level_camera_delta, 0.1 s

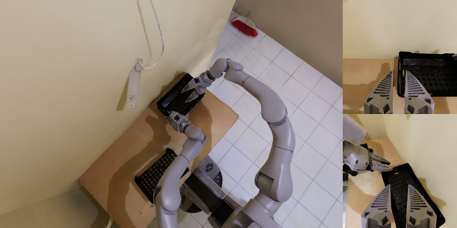R 84 1098 372, -53 82 -22, -38 0 92, 58. L -20 1164 263, -44 75 50, 71 -5 71, 39. Camera 1366, -1 97 23, 100 1 0

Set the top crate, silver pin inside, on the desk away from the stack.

R500500500500500500501 L485519514500500500495
